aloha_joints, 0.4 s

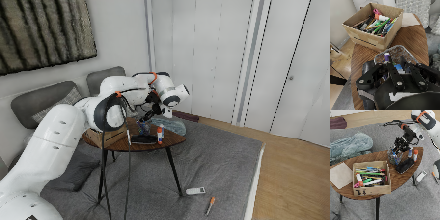R joints -3 47 -14 -65 55 82 61, 699 62 111, -14 77 -62, 99 16 -2, 27. Camera -95 -448 597, 83 37 -41, 40 -92 -1
[-0.050, 0.812, -0.252, -1.133, 0.963, 1.423, 1.072, 0.31]

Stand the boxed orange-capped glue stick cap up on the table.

[-0.045, 0.788, -0.251, -1.171, 0.952, 1.437, 1.058, 0.31]
